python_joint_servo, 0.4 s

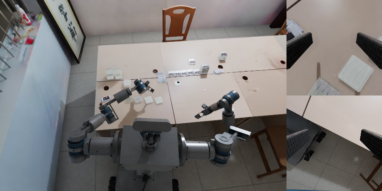R joints 142 -47 -94 -117 70 141 2, 341 -411 195, 22 4 -97, 57 -82 9, 93. L joints -135 -105 147 -58 -19 68 -24, 643 -9 50, 38 -27 -88, -56 -83 2, 84. Camera -183 37 1388, 49 0 -87, 4 -100 2
right.servo_j([2.483, -0.825, -1.633, -2.036, 1.227, 2.459, 0.038])
right.gripper.move(0.093)
left.servo_j([-2.348, -1.830, 2.567, -1.004, -0.339, 1.189, -0.410])
left.gripper.move(0.084)

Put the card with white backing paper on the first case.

right.servo_j([2.494, -0.832, -1.638, -2.032, 1.224, 2.463, 0.041])
left.servo_j([-2.393, -1.871, 2.509, -0.807, -0.148, 1.159, -0.782])
left.gripper.move(0.092)
